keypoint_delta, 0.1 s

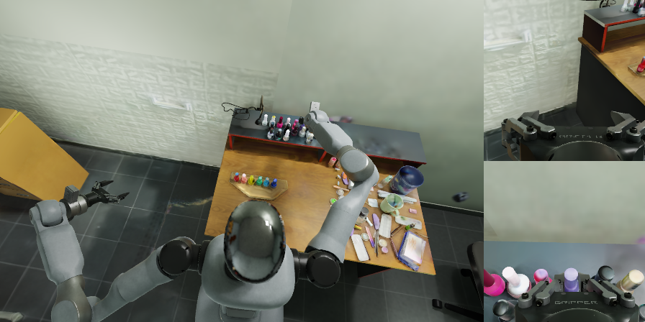R 379 1097 932, 8 78 63, 99 0 -13, 19. L -517 1041 491, 45 59 67, 83 -1 -56, 102. Camera 1321, 2 85 52, 100 -2 0

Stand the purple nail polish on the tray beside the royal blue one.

R502476500519500497482500502
